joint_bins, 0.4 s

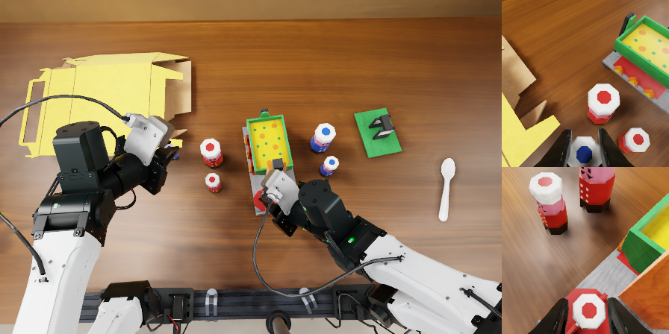R joints 41 73 19 16 -8 -8, 224 -14 76, 48 62 -62, 79 -61 1, 29. L joints 5 60 43 -29 31 28, 295 180 194, 62 -48 -62, -61 -79 0, 19. Camera 61 29 791, 31 -1 -95, -2 -100 0

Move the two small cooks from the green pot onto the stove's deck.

124 91 148 74 122 126 136 99 113 115 129 105 102 18
